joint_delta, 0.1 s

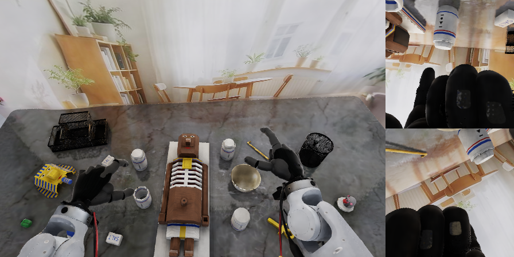R joints -98 -65 81 -90 -41 -3 -15, 503 -220 126, 51 79 -34, -85 52 -8, 95, tips -70 -83 215, -52 -215 208, -6 -114 116, 1 -118 100, 4 -112 83. L joints 113 -64 -83 -108 62 2 11, 416 184 119, 32 -70 -64, 95 28 17, 63, tips -41 127 202, -27 205 195, -13 134 98, -5 130 90, 3 129 80. Camera 98 -12 714, 66 -1 -75, -1 -100 0

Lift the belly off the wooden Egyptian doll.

L501510537455551534448501
